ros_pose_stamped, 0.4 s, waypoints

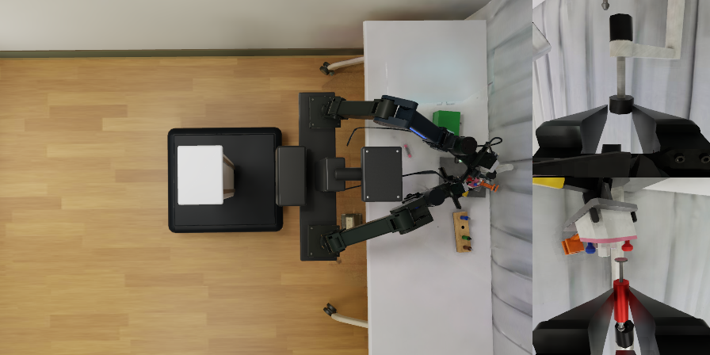R 529 -7 133, 90 42 -9, -42 91 1, 16. L 545 7 290, 81 -56 -18, 57 82 0, 30. Camera -266 -50 1983, 2 2 -100, 100 1 2
right_pose: {position: {x: 0.5291, y: -0.0075, z: 0.1328}, orientation: {x: -0.155, y: 0.722, z: 0.147, w: 0.658}}
right_gripper: {position: 0.0158}
left_pose: {position: {x: 0.5454, y: 0.0071, z: 0.2905}, orientation: {x: 0.230, y: 0.732, z: -0.189, w: 0.612}}
left_gripper: {position: 0.0299}

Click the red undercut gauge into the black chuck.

right_pose: {position: {x: 0.5397, y: 0.0017, z: 0.1333}, orientation: {x: -0.158, y: 0.721, z: 0.147, w: 0.658}}
right_gripper: {position: 0.0000}
left_pose: {position: {x: 0.5454, y: 0.0071, z: 0.2905}, orientation: {x: 0.227, y: 0.731, z: -0.192, w: 0.614}}
left_gripper: {position: 0.0162}
